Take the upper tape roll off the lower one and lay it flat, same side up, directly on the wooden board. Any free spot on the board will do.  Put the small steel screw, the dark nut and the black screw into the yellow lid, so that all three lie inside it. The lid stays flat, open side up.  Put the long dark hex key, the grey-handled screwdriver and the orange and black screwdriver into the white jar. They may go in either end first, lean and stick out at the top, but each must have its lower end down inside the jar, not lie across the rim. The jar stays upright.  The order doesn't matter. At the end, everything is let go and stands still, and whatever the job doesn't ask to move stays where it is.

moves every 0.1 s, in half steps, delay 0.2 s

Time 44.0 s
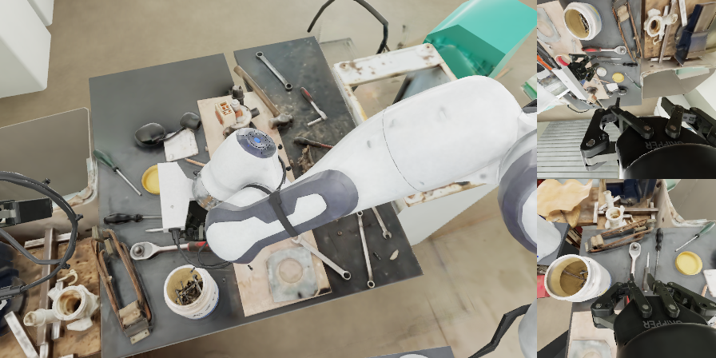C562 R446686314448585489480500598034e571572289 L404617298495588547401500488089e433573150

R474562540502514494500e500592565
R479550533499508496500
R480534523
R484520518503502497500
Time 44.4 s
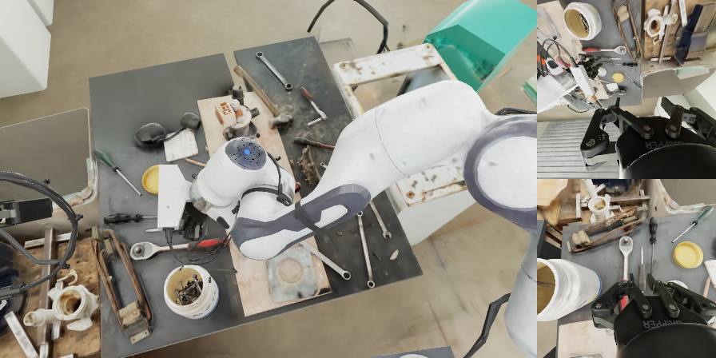C562 R444694319449586494488500599034e573583298 L404617298495588547401500488089e433573150

R487514515504502495500
R490508511504502495500
R493508510504502495500
R491510508504502495500
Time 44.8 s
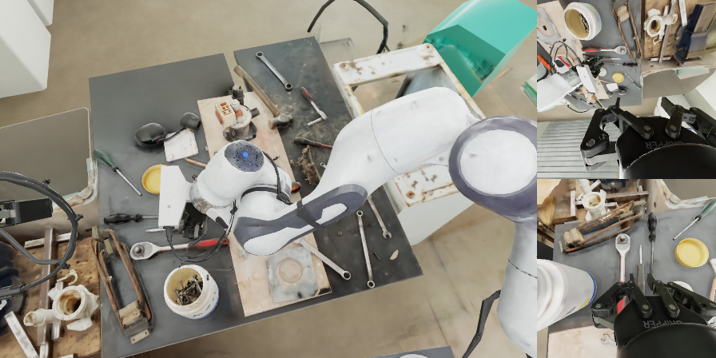C562 R443699320449586493489501599034e573590302 L404617298495588547401500488089e433573150

R493512508504502495500
R491508508
R491504508
R491502508503504497500
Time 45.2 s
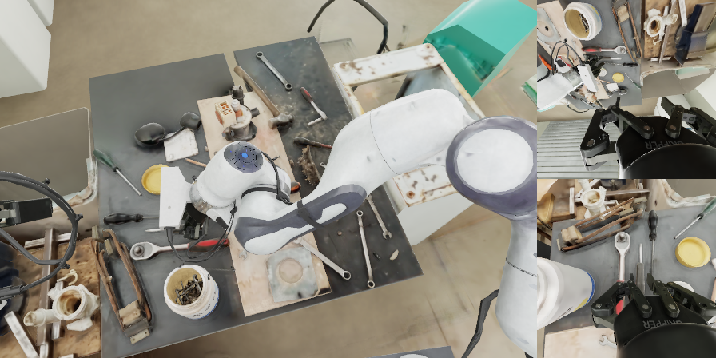C562 R443700321449586493488501599034e573592303 L404617298495588547401500488089e433573150

R494500506504504495500
R494498506504504495500
R494498504504504495500
R496498505
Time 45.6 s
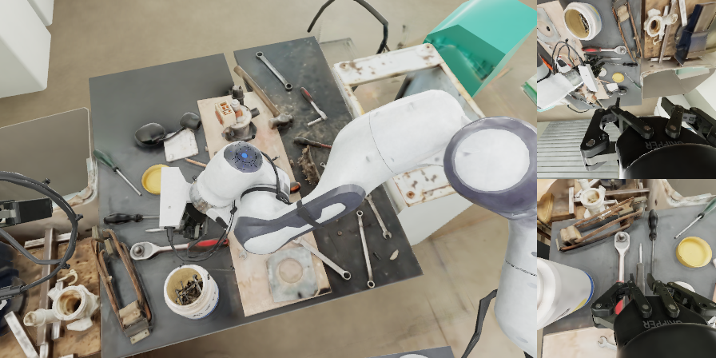C562 R443701321450586493488501599034e573593304 L404617298495588547401500488089e433573150

hold
R503500503
R506498502
R506498500
